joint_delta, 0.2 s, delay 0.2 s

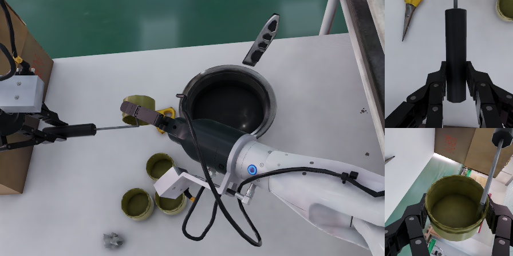R joints 49 -80 -47 62 -62 -23 -125, 449 212 177, 48 84 -26, -16 37 91, 61. L joints -108 22 86 -70 78 72 -5, 395 347 198, 17 -27 -95, -98 -8 -16, 22. Camera 149 -2 701, 44 17 -88, 8 -99 -15

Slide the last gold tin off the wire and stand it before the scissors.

R568478437478480571596489 L500500500500500500500489
